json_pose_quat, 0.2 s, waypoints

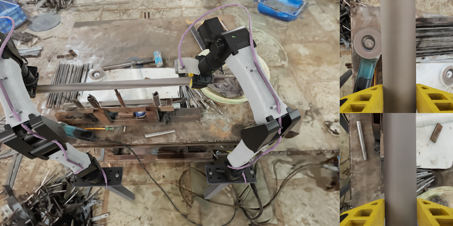R 272 -121 324, 23 40 -88, 96 3 27, 31. L 260 482 314, 23 37 -90, 97 2 26, 31. Camera -187 -44 849, 52 1 -85, -2 -100 -3
{"right": {"position": [0.272, -0.121, 0.324], "rotation": [0.051, -0.655, -0.717, -0.234], "gripper": 0.031}, "left": {"position": [0.260, 0.482, 0.314], "rotation": [0.044, -0.664, -0.713, -0.221], "gripper": 0.031}}

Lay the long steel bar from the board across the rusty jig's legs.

{"right": {"position": [0.231, -0.134, 0.306], "rotation": [0.090, -0.676, -0.703, -0.203], "gripper": 0.000}, "left": {"position": [0.238, 0.477, 0.290], "rotation": [0.083, -0.680, -0.699, -0.206], "gripper": 0.000}}
